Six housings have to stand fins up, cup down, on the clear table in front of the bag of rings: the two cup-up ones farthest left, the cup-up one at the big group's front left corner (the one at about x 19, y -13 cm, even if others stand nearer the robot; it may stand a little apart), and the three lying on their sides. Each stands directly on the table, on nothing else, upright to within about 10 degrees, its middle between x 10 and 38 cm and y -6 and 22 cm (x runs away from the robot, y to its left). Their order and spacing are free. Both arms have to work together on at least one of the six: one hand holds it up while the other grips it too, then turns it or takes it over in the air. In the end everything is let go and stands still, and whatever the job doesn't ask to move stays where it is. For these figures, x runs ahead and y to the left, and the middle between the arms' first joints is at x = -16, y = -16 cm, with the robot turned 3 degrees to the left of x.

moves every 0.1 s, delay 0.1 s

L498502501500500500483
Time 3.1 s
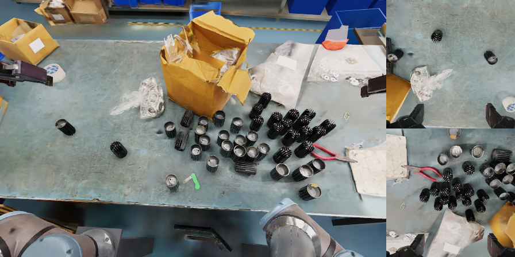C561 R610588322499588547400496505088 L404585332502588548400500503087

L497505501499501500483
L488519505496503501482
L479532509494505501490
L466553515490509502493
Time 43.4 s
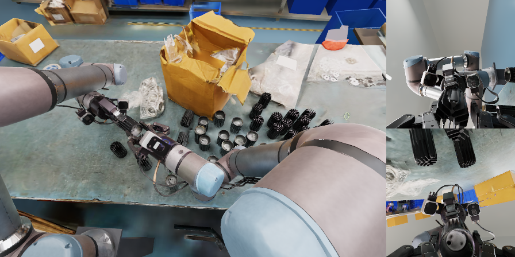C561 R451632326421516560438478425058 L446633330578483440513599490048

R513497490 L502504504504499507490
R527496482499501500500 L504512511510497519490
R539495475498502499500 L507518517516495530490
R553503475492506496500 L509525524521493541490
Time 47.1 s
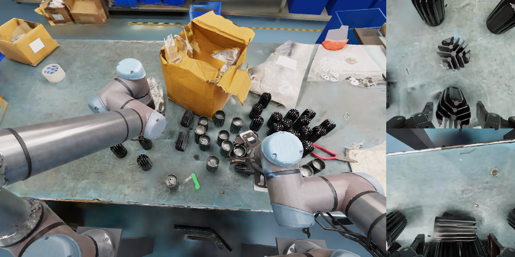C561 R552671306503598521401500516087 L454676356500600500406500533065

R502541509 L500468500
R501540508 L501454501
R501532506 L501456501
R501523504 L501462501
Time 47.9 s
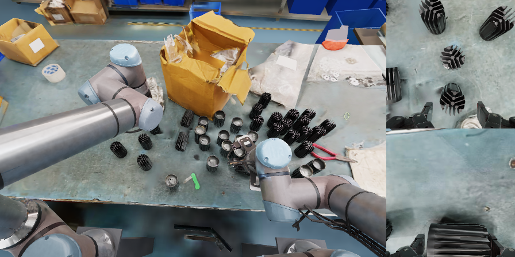C561 R552684309503598521401500514082 L454664355500600499406500533066

R500501498500500500460 L500496501
R500501499500500500460 L500497501
R500501499500500500460 L500498501
hold
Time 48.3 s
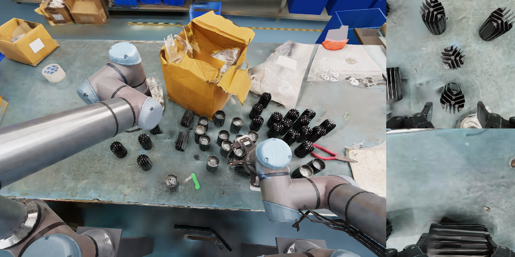C561 R552684309503598521401500514077 L454663355500600500406500533066

hold
hold
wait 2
R500497498 L501501500500500500518
R500493498 L501501500500500500518
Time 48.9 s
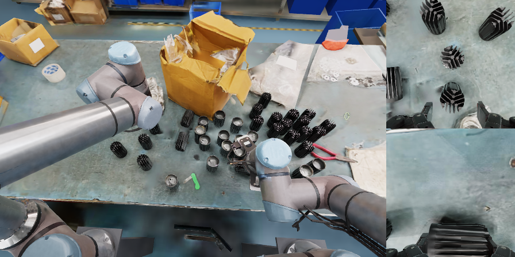C561 R552684309503598521401500514077 L454662356500600500406500533066

R500475498 L500501500500500500518
R500457499 L500501499500500500518
R499441500 L499500499499501498508
R497429500 L498499498499502496500
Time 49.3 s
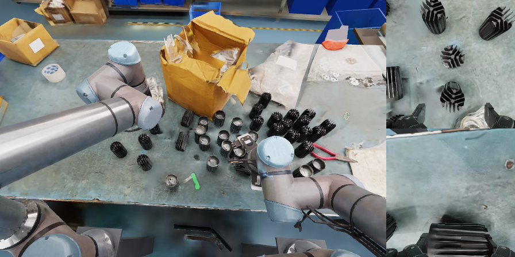C561 R552680309503598521401500514077 L454662356500600500406500533084

R486434501495502501490 L495495496497504489500
R474441502491504502490 L492492494496506482500
R450452504483507504490 L489487492495509474500
R429461507476510506490 L486483490494512467500
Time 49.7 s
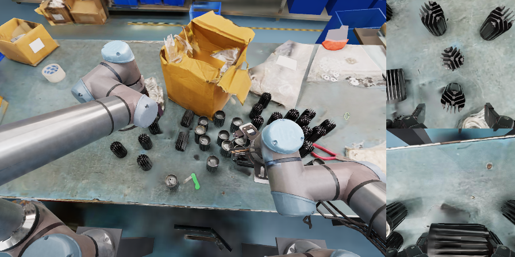C561 R550664310502598518401499516077 L453662355508600497407508535084

R409466509470513508490 L485480488493513462500
R395469511465515509490 L483478488493514459500
R386470512462517510490 L483477487492514458500
R381470513460518510490 L482477488492514457500
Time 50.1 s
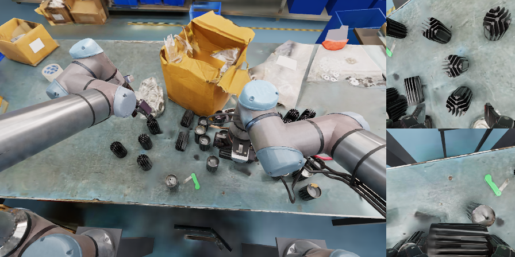C561 R530656313496600495403497525077 L450658352535593488418537543084

R379470513460518510490 L482476488492514457500
R378470513459518510490 L481475488492514457500
R378470514459518510490 L481475489493514457500
R378469514459518510490 L480475489493514457500
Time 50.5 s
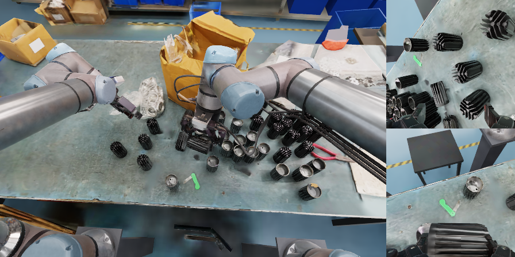C561 R502648317483592465408498540077 L446653349562574474442566547084

R378469515459518510490 L480475489492513457500
R378469515459518510490 L480475490492513456500
R385471514462517510490 L480474490492513456500
R393473514464516509490 L480474490492513456500
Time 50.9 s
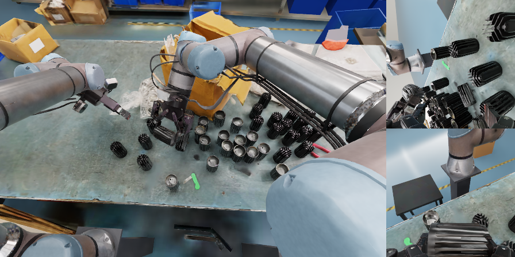C561 R473641322468573440415505553077 L441647345579545459475585546084

R414478511471512507490 L479474490492513457500
R434483509478510506490 L479474489491513457500
R457489505486506504490 L483475488492512461500
R474494503491504502490 L487476487492511464500
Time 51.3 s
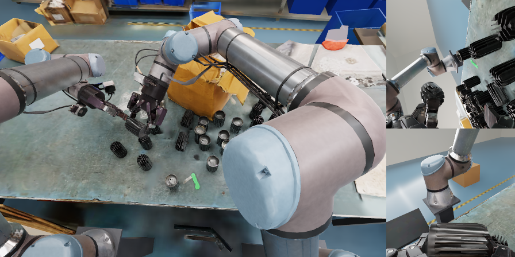C561 R451635325455554428421513559077 L436642343584512447512591540084

R486497501495502501490 L500479483494508472500
R493499500 L511482480496506479500
R497500500 L524485476497503487500
L533487472498502492500
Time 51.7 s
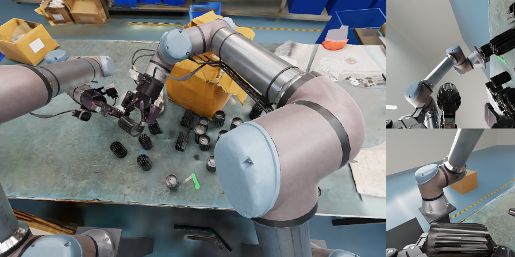C561 R447634326453549427422516561077 L435637339580488441537587533084

L533490473499501496500
L531491476
L522493483
L514495489
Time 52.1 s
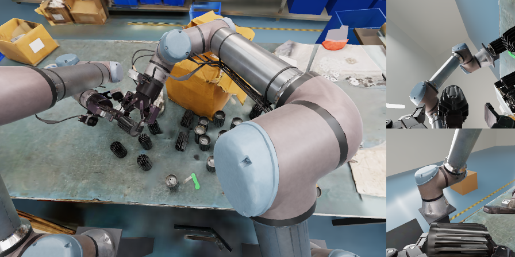C561 R446634326453548426422516561077 L443634332578484440542586531084

L508497494500500500460
L503498497500500500460
L501499499500500500460
L499499500
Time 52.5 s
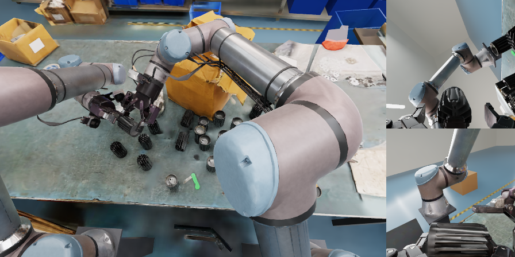C561 R446634326453548426422516561077 L445634330578484440542586531079

L499500501500500500460
L498500501500500500460
L498500501500500500460
L498500501500500500460
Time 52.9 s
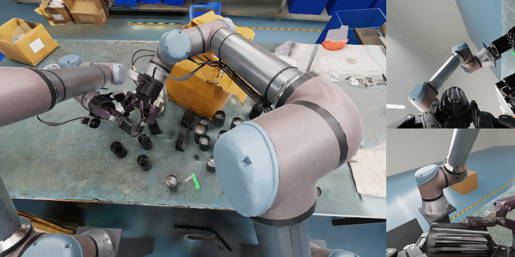C561 R446634326453549426422516560077 L445633330578484440542586531048

L499500501500500500460
hold
hold
R500499500500500500514
R500499500500500500511
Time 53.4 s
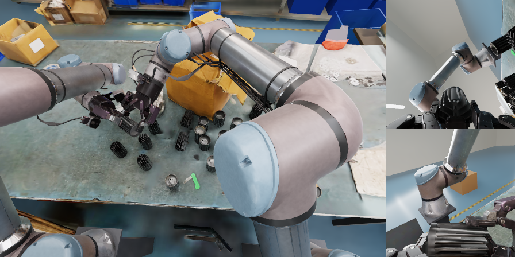C561 R446634326453549426422516561077 L445633330578484440542585531048

R501499500500500500511
R501499500500500500511
R504495506500500500509
R507491512
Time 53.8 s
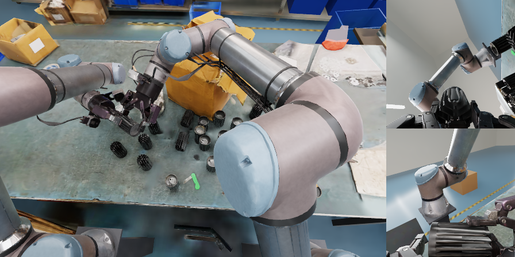C561 R446634326453549426422516560087 L445633331578484440542585531048

R517483524501500500500 L499500501501500502490
R525477534502499500500 L499500502501500504490
R541477531506496499500 L496501506507498513490
R554478526510494498500 L493501511512496523490
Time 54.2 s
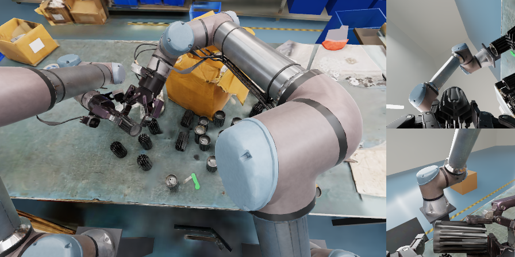C561 R450631331453549427422515560087 L445634331578485440540586531048

R574482512518489497500 L489507518519494538490
R590483501525486497500 L484511525525492550490
R604485492530482497500 L481521531531490560490
R614487487534480496500 L477528536535488567490
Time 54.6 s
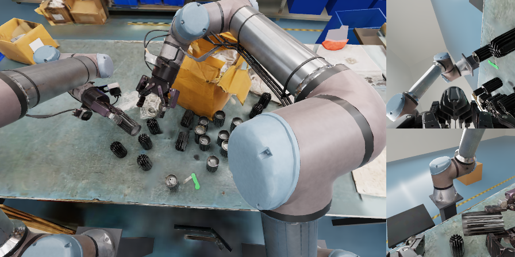C561 R466626334460559430417509556087 L443635334580514441518588544048

R619488484536479496482 L475541540538486573490
R622488483537479495482 L473551545541485578490
R623488483537479495482 L471562548543484579490
R624488482537479495490 L470569550545483579490
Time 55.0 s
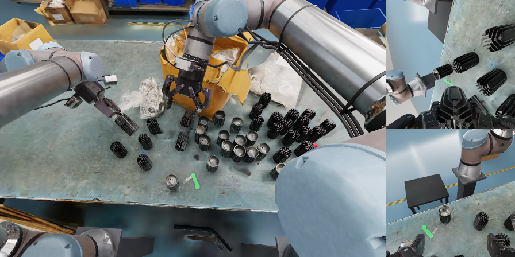C561 R494623330473579445409498542080 L438644339562564454475571565048

R624488482537478495500 L474568547541485568490
R624488482538478495500 L478563541535487556490
R624488482538478495500 L486553530525491538490
R623488482538478495500 L491547519517494524490
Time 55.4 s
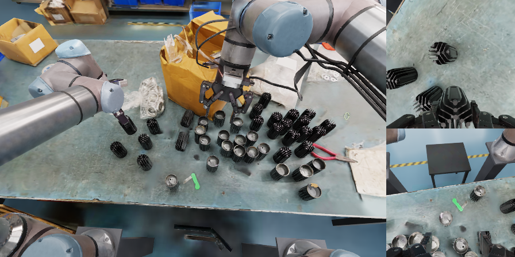C561 R523620325485594468403492523069 L432662349516598487439520577048

R623488482537478495500 L495538510510497513490
R622487482537478495500 L498532505505498507490
R616488482535480495500 L499522502502499503490
R610489483534481495500 L500514500
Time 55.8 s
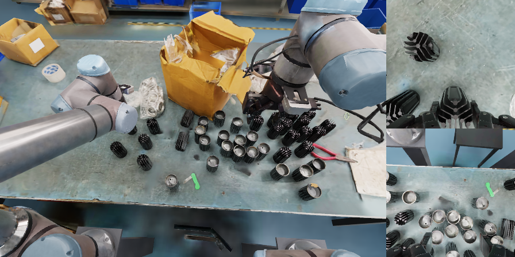C561 R553617320492600497400492502069 L430671353501600499435502576048

R589491486528484495500 L500508500
R570493489522488496500 L500504500
R545496492514492497500 L500503500
R527497495509495498500 L500502499
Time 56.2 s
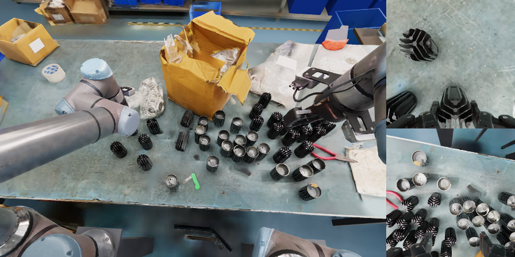C561 R576614316495598521401498487069 L430674353500600499435501576048

R515499498505497499500 L500501499
R507499499
R503500500
hold
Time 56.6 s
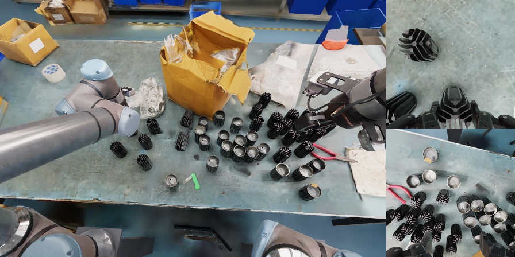C561 R581614314496596526401500484069 L430674353500600499435501576048

hold
hold
hold
hold
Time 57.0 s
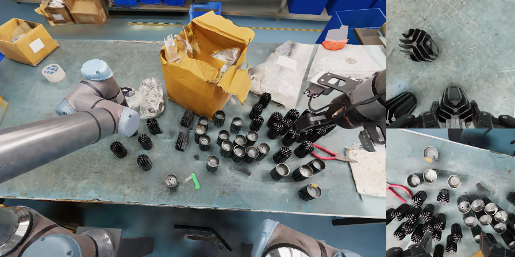C561 R581614315496596527401500483069 L430674353500600499435501576048

L500499501500500500518
L500499500500500500518
L500499500500500500518
L501499501501500500518
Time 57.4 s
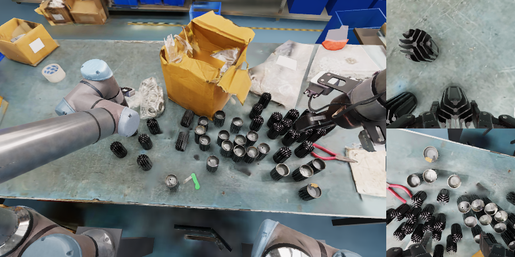C561 R581614315496596527401500484069 L430674353500600499435501576048

L501491501501500500518
L500483501
L503470500501499500500
L506459499502498499500
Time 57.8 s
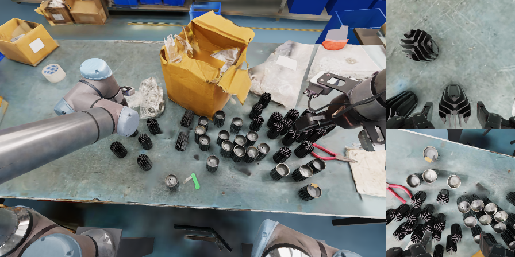C561 R581614315496596526401500484069 L430672353501600500435501576066

L524463495506493497500
L540470492510488494500
L565481487516480491500
L585491482521473488500
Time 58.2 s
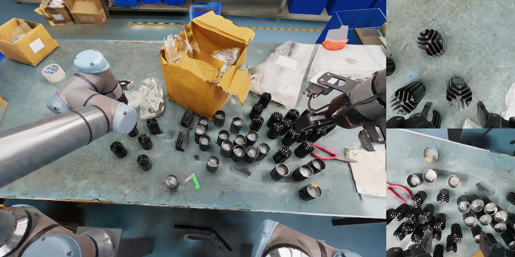C561 R581614315496596526401500484069 L435664352503600504431499572066

L601496479525468485500
L611499476528465484500
L612500476528465483500
L611500475528465483500
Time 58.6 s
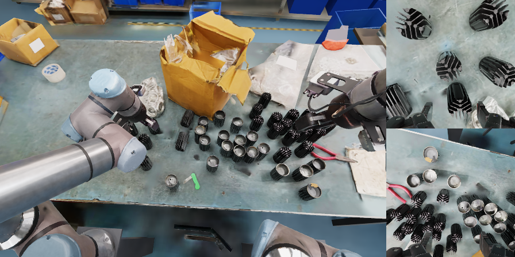C561 R581614315496596526401500483069 L458662348509596525415494553066

L594500478524471485500
L578500482520476487500
L553501487514484491500
L533501491509490494500
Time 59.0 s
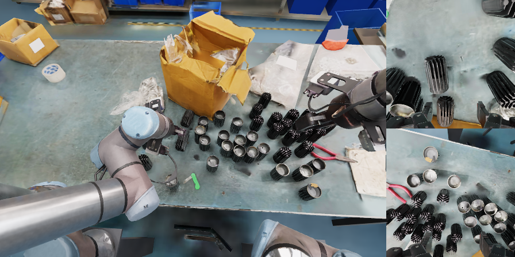C561 R581614315496596526401500483069 L481662342512587547404498529066

L518501495505494497500
L508502497502497498500
L503502498
L501502499
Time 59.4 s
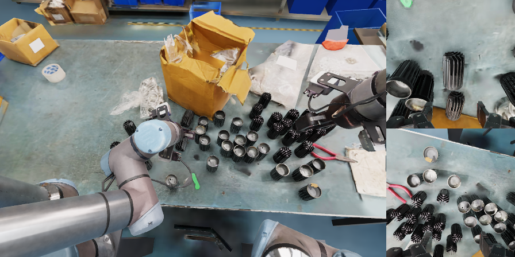C561 R581614315496596526401500484069 L487662340512584553403501522066

L500502499
hold
hold
hold
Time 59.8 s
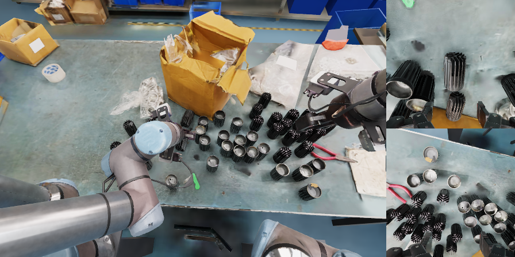C561 R581614315496596526401500484069 L488662340513584553402501522066

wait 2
L499502499
L498505497
L498513495
L498521493
L499532494
L499541495
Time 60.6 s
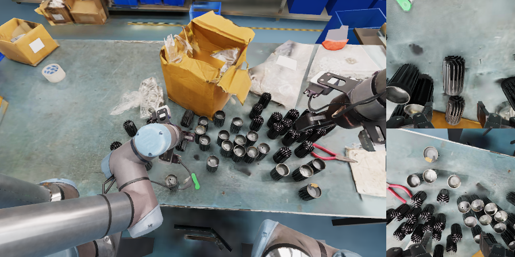C561 R581614315496596526401500483069 L487665339512584553402501522066

L499547497
L500550498
L500547499
L500542500
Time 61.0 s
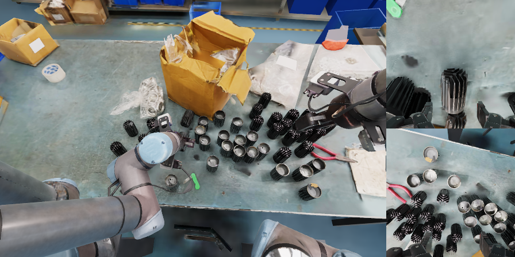C561 R581614315496596526401500483069 L487676338512584553402501522066

L500531500
L500522500
L500513500500500500460
L500507499500500500460
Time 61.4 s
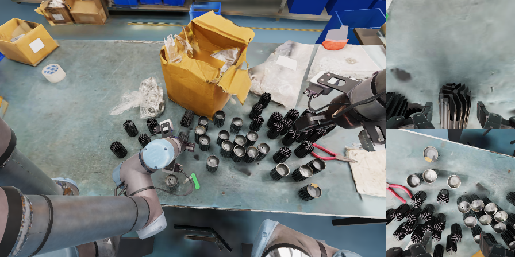C561 R581614315496596526401500483069 L487684338512584553402501522066

L500503499500500500460
L500500499
L501499499500500500460
L501499499500500500460
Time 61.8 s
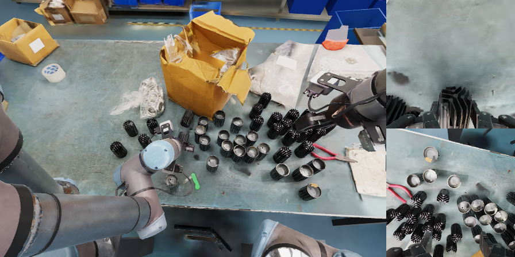C561 R581614315496596526401500483069 L486685338512584553402501522047

L501499499500500500460
L501499500500500500460
hold
L501495500
L501490500
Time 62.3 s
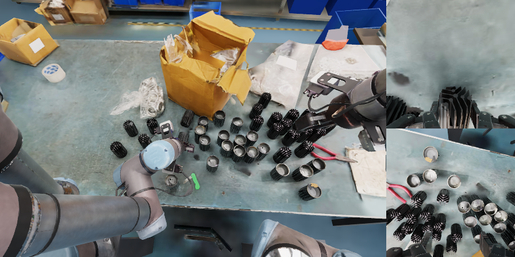C561 R581614315496596526401500483069 L486685338512584552402500522047

L500475499499499500490
L500463498497499500490
L498462491486499502490
L496465484475498503490
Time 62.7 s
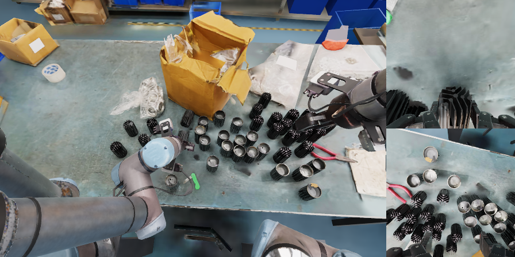C561 R581614315496596526401500484069 L487681337512585551402500522047

L492473472457497505490
L490478463444497507490
L487481454432496508490
L486480449425495508490
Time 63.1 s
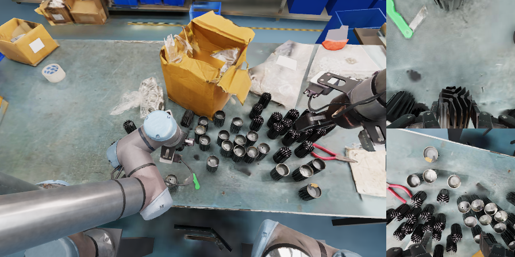C561 R581614315496596526401500484069 L485675332506597524402501520047

L486480446421494509490
L487478446419494509490
L489480451424494508490
L491482456430494508490
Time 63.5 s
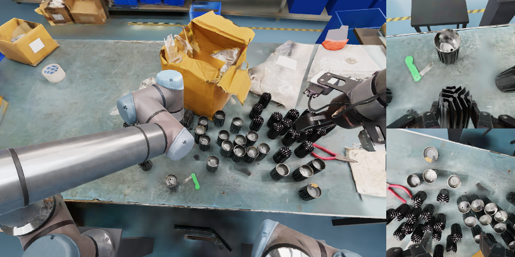C561 R581614315496596526401500484069 L481671319495592461401501516047

L494492467445494506490
L496503476459495504490
L498514486474497503490
L499522492485498501490
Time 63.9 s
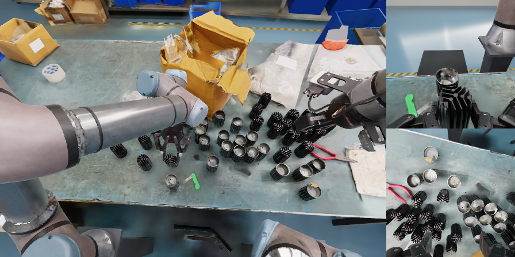C561 R581614315496596526401500484069 L478669310492562422401501511047

L500522496492499501490
L500518499496499500490
L500513500
L500508500
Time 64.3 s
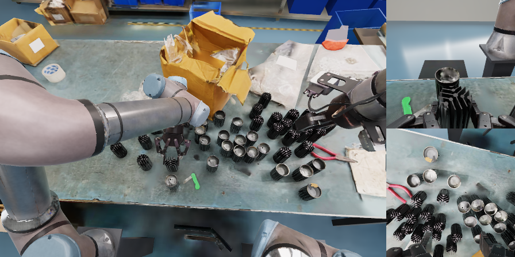C561 R581614315496596526401500484069 L478674308492555417400500510047

L500505500
L500503500
L500502500
hold
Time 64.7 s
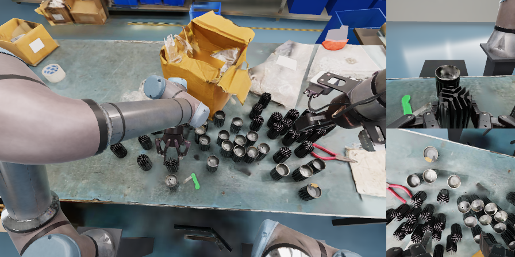C561 R581614315496596526401500484069 L478675308492554416400500510047

hold
hold
hold
L500500500500500500519
L500499501500500500519
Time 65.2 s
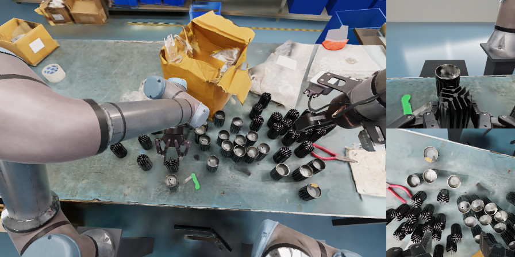C561 R581614315496596526401500484069 L478675308492554416400501509047

L500499501500500500519
L500499501500500500519
L500491501500500500518
L500483501
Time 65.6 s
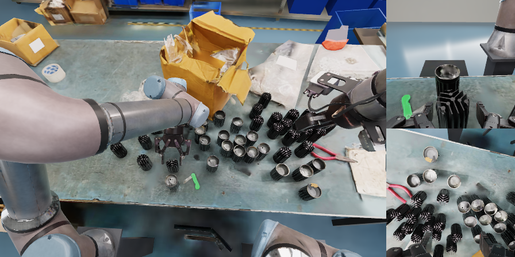C561 R581614315496596526401500484069 L478675308492554416400501509065

L500468503502501499500
L500454506505501499500
L502449521516501495500
L503448536526501492500
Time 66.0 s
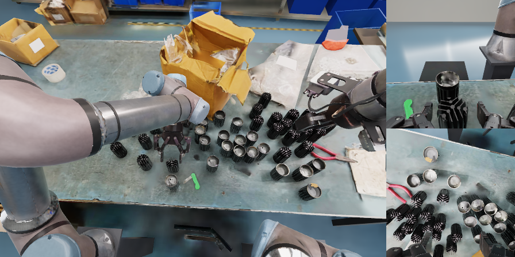C561 R581614315496596526401500484069 L478669309492555417400501510066

L506452558543501487500
L508457577556501483500
L510467592566501479500
L511475601573501477500
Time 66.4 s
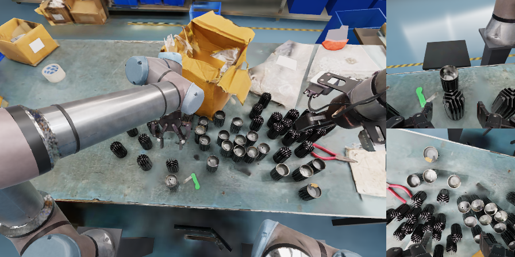C561 R581614315496596526401500484069 L480658321498578437401508513066

L512488607576501476500
L512499609578501475500
L511509601573501477500
L510517594568501478500
